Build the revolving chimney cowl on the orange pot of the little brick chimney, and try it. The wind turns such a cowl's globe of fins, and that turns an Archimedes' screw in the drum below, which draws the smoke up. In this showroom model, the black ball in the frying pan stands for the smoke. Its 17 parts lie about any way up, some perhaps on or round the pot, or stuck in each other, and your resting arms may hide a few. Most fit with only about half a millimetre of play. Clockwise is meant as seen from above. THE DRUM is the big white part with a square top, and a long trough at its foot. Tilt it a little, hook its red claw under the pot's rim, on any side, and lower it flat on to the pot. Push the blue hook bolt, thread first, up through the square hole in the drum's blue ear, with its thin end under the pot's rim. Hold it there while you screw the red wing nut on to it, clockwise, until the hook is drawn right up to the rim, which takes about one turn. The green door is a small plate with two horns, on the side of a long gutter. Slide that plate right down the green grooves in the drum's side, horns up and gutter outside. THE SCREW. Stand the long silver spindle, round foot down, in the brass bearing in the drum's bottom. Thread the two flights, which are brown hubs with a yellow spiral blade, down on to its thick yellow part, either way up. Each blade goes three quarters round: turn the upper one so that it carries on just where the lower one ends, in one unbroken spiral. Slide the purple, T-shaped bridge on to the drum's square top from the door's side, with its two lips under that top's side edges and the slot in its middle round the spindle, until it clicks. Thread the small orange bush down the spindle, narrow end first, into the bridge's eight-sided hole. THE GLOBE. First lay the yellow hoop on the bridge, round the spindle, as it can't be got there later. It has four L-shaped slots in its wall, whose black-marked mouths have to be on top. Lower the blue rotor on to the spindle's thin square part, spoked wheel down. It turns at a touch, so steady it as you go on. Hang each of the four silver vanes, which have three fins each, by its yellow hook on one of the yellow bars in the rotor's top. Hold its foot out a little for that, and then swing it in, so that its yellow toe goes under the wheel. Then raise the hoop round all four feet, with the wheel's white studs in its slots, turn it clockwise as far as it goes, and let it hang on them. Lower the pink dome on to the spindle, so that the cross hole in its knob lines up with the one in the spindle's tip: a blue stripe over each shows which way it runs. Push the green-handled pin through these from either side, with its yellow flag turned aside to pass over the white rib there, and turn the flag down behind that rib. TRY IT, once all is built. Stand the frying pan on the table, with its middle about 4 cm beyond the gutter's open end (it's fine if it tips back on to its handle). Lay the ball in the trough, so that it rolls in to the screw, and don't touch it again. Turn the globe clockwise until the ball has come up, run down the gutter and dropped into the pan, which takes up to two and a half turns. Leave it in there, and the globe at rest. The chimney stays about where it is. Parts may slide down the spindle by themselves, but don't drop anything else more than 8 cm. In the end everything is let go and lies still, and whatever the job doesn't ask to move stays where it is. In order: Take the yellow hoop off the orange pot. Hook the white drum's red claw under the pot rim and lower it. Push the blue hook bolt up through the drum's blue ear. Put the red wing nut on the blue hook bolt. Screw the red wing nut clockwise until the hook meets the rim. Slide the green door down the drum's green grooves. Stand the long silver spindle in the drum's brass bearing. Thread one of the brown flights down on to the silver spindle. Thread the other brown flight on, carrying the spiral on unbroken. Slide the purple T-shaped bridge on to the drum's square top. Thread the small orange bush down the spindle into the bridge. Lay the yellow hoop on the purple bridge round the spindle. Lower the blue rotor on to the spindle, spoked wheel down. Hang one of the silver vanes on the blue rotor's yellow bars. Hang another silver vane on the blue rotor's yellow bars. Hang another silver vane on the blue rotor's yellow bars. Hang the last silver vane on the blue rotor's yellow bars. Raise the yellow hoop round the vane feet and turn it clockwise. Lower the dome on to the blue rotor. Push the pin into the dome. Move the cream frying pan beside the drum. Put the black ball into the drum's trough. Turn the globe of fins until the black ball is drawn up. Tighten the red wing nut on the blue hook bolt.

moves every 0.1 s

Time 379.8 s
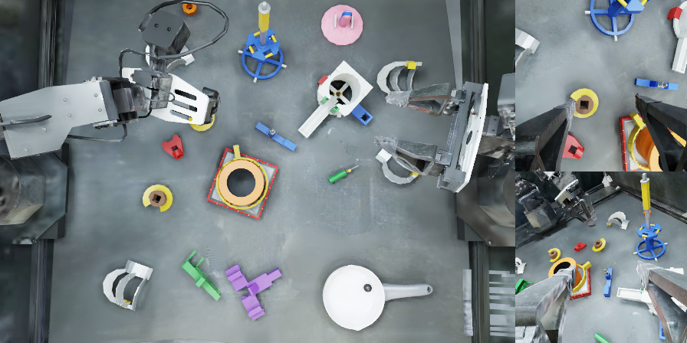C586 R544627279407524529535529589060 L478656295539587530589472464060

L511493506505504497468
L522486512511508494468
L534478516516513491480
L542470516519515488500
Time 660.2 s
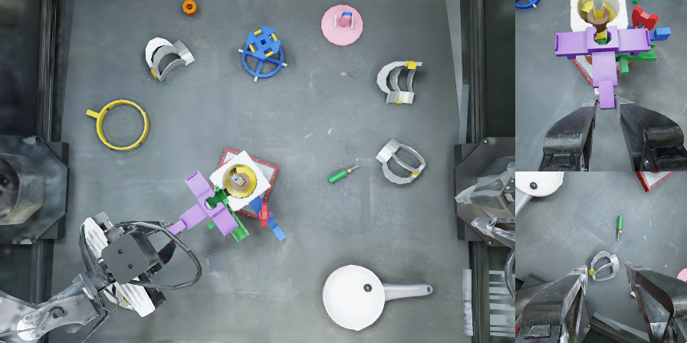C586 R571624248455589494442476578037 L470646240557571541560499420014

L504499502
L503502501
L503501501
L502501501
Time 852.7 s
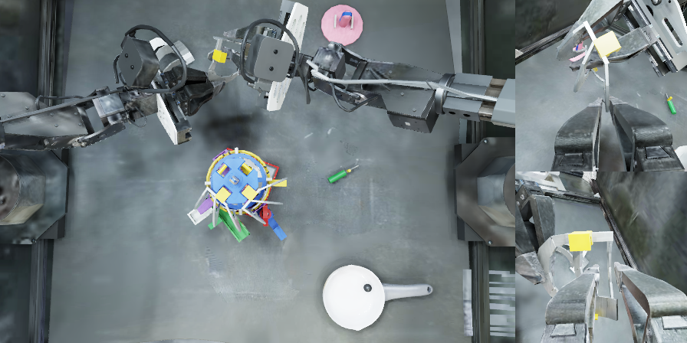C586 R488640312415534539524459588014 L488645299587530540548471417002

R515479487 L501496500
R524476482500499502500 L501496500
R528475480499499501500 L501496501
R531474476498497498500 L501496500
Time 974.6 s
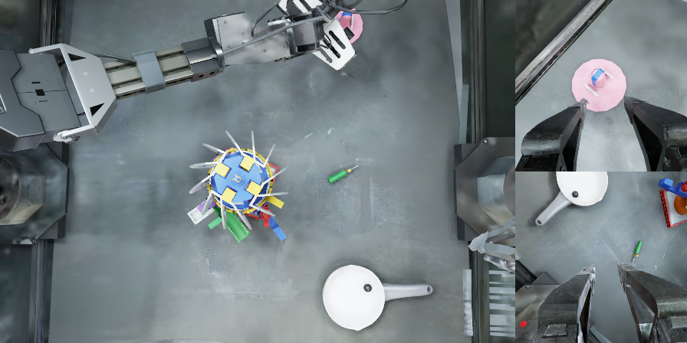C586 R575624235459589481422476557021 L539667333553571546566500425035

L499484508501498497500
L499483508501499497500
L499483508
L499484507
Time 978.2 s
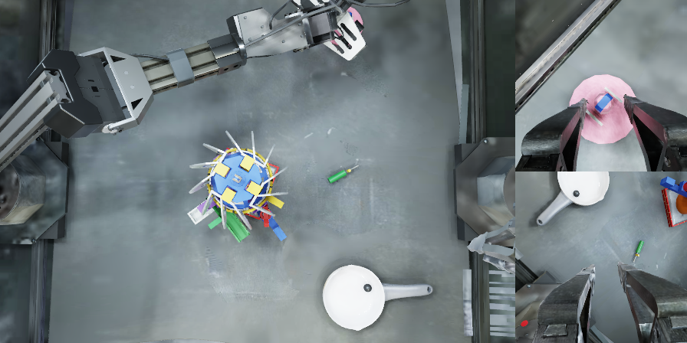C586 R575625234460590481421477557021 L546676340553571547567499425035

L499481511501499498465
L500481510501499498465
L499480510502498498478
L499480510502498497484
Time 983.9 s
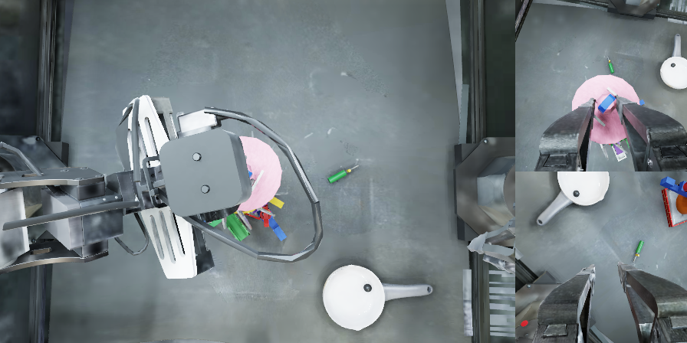C586 R575625234460590481421477557022 L499599260568571519527500404017

L489501498
L493497500
L495495501
L496495500
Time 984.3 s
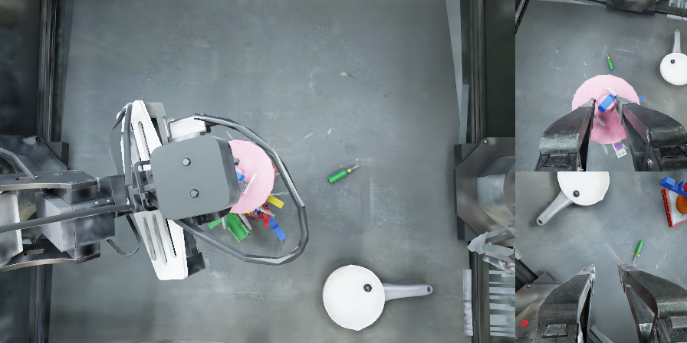C586 R575625234460590481421477557022 L497600259568571519526500404017

L496495501
L497495501
L496494501
L497495501
L496494501
L496494502
L497495501
L496494501
L497494501
L497495501
L497495501
L496494501
L496494501
L497496501
L498498501
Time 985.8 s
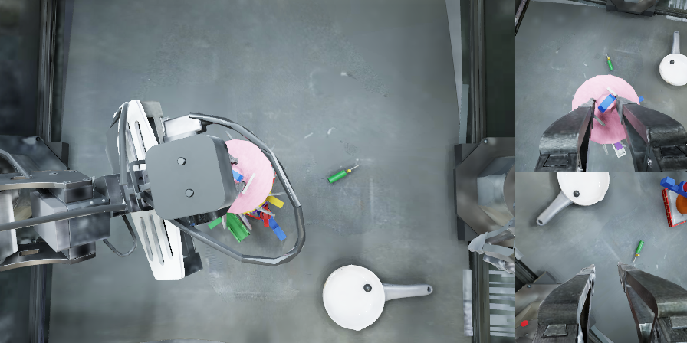C586 R575625234460590481421477557022 L497599259568571519527500404017

L498497501
L498496501
L498497501
L498497501
L498498501
L498498501
L498500501
L498503502
L498505502
L497505503
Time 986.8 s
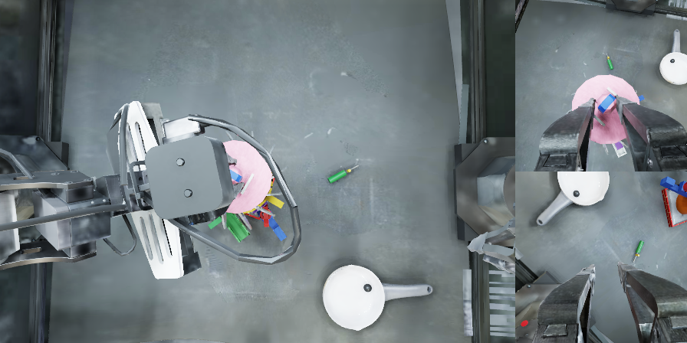C586 R575625234460590481421477557022 L496601259568571519526500403017

L498503503
L498500504
L499499503
L499498503
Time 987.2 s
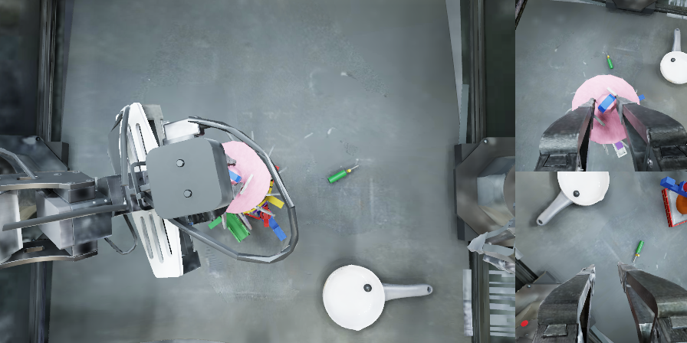C586 R575625234460590481421477557022 L496602259568571518526500403017

L498498503
L499498502
L499498502
L499498502
L499498503
L499498503
L499498503
L499498502
L499498503
L499498502
L499498502
L499498502
L499499502
L499499502
L499498502
L499498503
L499499502
hold
L500500502
L500500502
L500500502
L500503502500499501490
L501506502
L501508502500500502490
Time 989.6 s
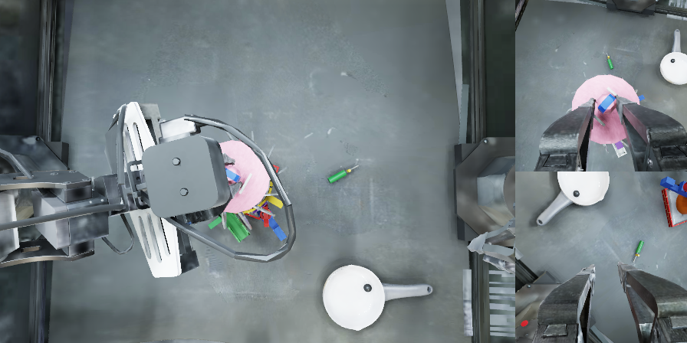C586 R575625234460590481421477557022 L496602259569570519527500404017

L502508502
L502510502
L502511502
L502510502
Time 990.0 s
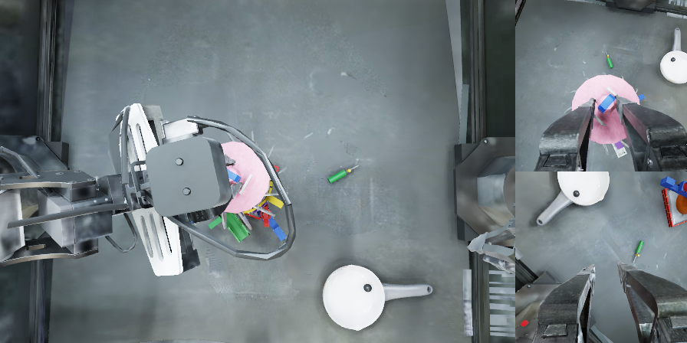C586 R575625234460590481421477557022 L496603259568571518526499403017

L501510502
L501509502
L501509502
L501508502
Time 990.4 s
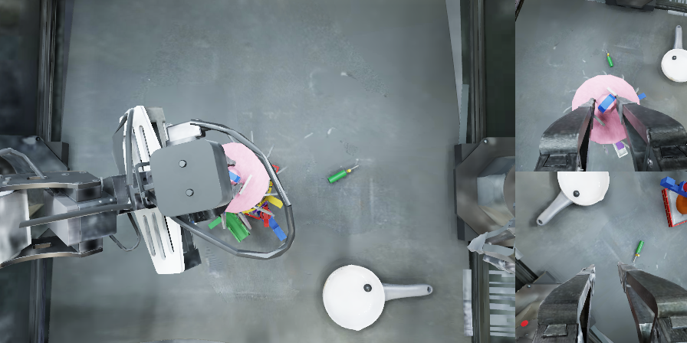C586 R575625234460590481421477557022 L496605259568571518526500403017

L501509502
L501511501
L501510502
L501510501
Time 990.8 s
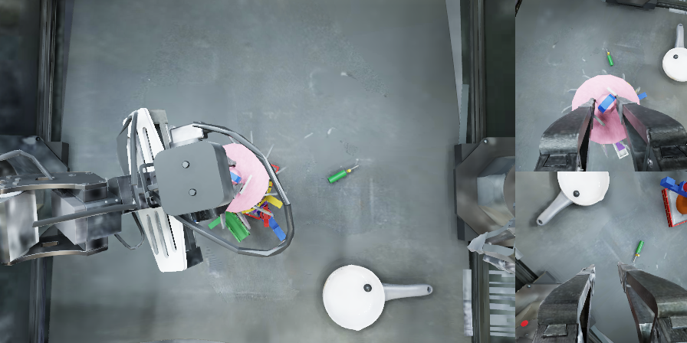C586 R575625234460590481421477557022 L496607259568571518526500403017

L501512500
L501511500
L501512499
L501511499
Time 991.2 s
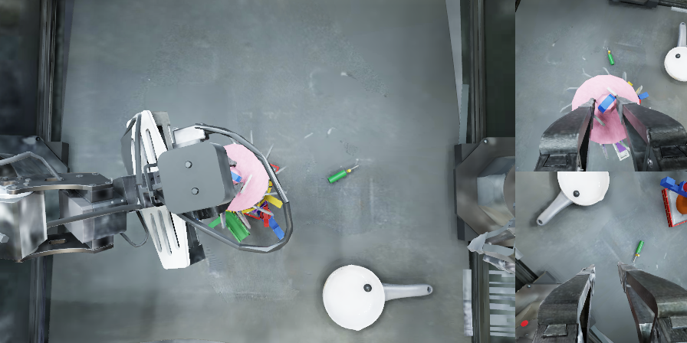C586 R575625234460590481421477557022 L496610259568571519527500404017

L501512499
L501509499
L501506499
L501505500
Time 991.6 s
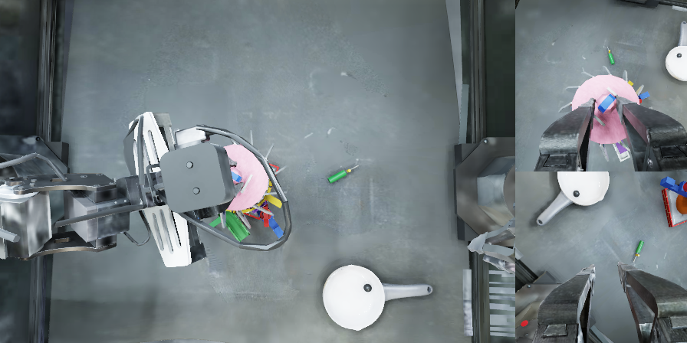C586 R575625234460590481421477557022 L496612259568571519527500404017

L501505499
L501504499
L501504499
L500504500
L501504499
L501503499
L501504499
L501503499
L501503500
L501503499
L500503499
L500503499
L500503499
L500503500
L501502500
L501502500
L501502500
L501502499
L500503500
L501502499
L501502500
L501502499
R488509503500503498509 L501502499
R476519506501507494509 L501502500
R466530514500511491505 L500503500
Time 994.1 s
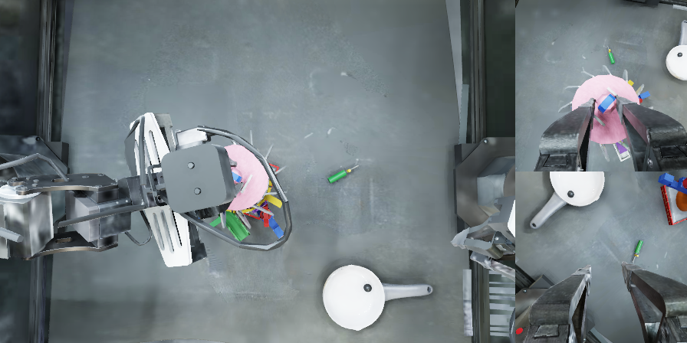C586 R570628235462591483423479561030 L496612259568571519527500404017

R462535519499512490500 L500503499
R462541527497514490500 L501502500
R463545532496515490500 L501502499
R467547538495517491500 L500503499
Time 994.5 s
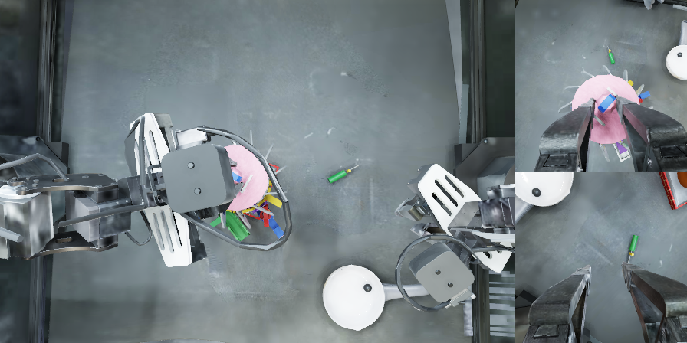C586 R556642245471595486432490573030 L496612259568571519527500404017

R472547542495517491500 L501502499
R480546541495516493500 L500503499
R485544538495515494500 L501502500
R490539529496511496500 L501502500
